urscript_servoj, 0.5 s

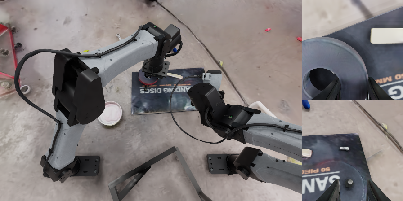R joints 44 73 29 -6 47 29, 287 -207 99, 81 -23 -54, -15 -97 19, 30. L joints -42 137 121 -67 -4 -27, 374 -13 49, 14 -2 -99, -26 -96 -2, 31. Camera 55 13 567, 35 -1 -94, -1 -100 1
servoj([0.7602, 1.2827, 0.4978, -0.1065, 0.8148, 0.4981]) # right
rq_move(176) # right
servoj([-0.7372, 2.3974, 2.1097, -1.1691, -0.0754, -0.4659]) # left
rq_move(175) # left

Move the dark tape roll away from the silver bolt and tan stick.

servoj([0.6123, 1.3375, 0.6557, -0.3070, 0.5386, 0.1380]) # right
rq_move(174) # right
servoj([-0.8367, 2.0284, 1.5913, -0.9897, -0.0876, -0.5681]) # left
rq_move(192) # left
